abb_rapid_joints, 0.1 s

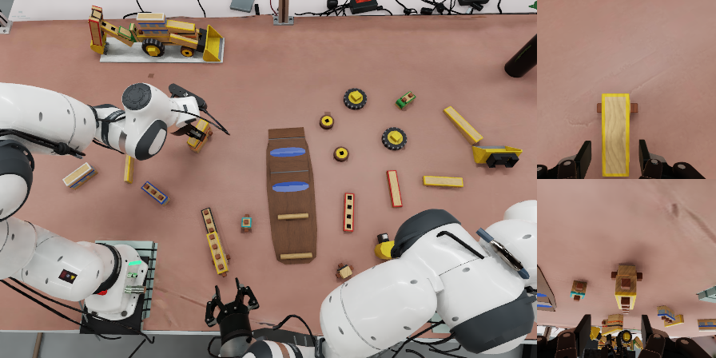R joints 89 45 27 -93 -77 103 -50, -52 166 119, 75 27 -60, -35 94 -2, 56. L joints -22 6 -5 -152 -1 173 4, 433 304 89, 22 -12 -97, -50 -86 0, 53. Camera -49 27 1057, 31 3 -95, 0 -100 -3
T_ROB_R: MoveAbsJ [89.2,44.8,26.9,-92.8,-76.9,102.5,-49.5], vmax, fine, tool0;
T_ROB_R: g_MoveTo 55.8;
T_ROB_L: MoveAbsJ [-21.7,6.0,-4.7,-152.4,-1.0,172.6,4.3], vmax, fine, tool0;
T_ROB_L: g_MoveTo 53.2;

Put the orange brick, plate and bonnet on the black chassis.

T_ROB_R: g_MoveTo 55.5;
T_ROB_L: MoveAbsJ [-22.5,10.5,-3.6,-151.2,0.1,176.1,3.4], vmax, fine, tool0;
T_ROB_L: g_MoveTo 53.6;
